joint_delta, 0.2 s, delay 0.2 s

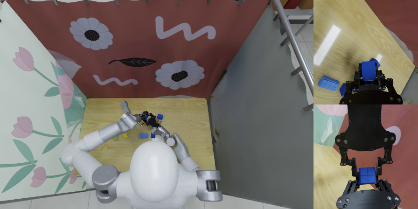R joints 0 7 -32 -77 -23 -30 3, 444 87 130, 67 73 14, 59 -64 49, 31. L joints -52 47 67 -116 -145 -18 68, 430 95 157, 43 -26 -86, 59 -64 49, 40. Camera 13 -3 1288, 41 1 -91, 0 -100 -1

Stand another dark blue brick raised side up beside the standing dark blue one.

R485507503478510521511486 L496500500497500502509502
